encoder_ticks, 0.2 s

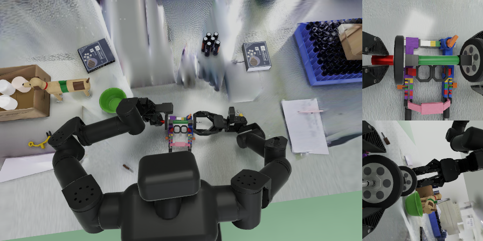R joints -38 -45 92 -60 -82 -42 70, 381 -108 98, 6 100 3, 96 -5 -26, 88. L joints -59 38 -76 -120 0 71 -64, 388 59 108, -1 -27 -96, -100 5 0, 18. Camera 43 -41 1224, 30 -1 -96, -4 -100 -1
1611,1533,3091,1365,1110,1568,2842,88,1378,2478,1183,686,2043,2859,1315,18

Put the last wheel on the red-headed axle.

1611,1535,3092,1365,1111,1568,2839,46,1378,2478,1183,686,2043,2858,1314,0
